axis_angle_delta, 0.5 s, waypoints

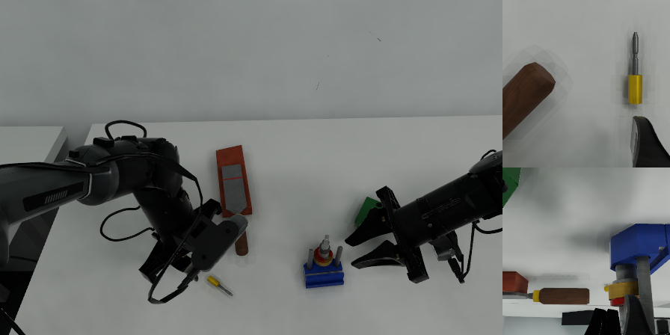R 313 -114 64, -4 74 -67, -100 -7 -2, 31. L 307 131 50, -11 -14 -99, -78 62 0, 22. Camera 25 29 580, 67 2 -74, -2 -100 -5

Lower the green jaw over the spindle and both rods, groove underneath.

right position: 2.4 -1.6 0.4; rotation: -0.77 -0.46 0.43 27.0; gripper: 5.8
left position: 0.0 0.0 0.0; rotation: -0.49 -0.78 0.38 0.1; gripper: 2.3
